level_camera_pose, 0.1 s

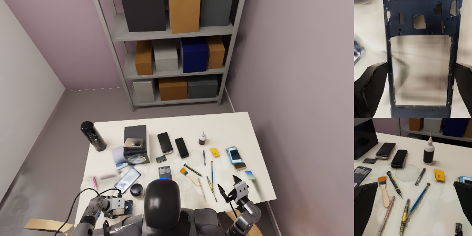R 206 935 290, -46 27 85, 89 3 46, 82. L -334 1098 208, 28 96 6, 10 3 -99, 68. Camera 1135, -2 82 57, 100 3 0
R551734323454527585589503546082 L417775302528596506510503401068

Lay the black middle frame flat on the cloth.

L420775301529596501497502400027
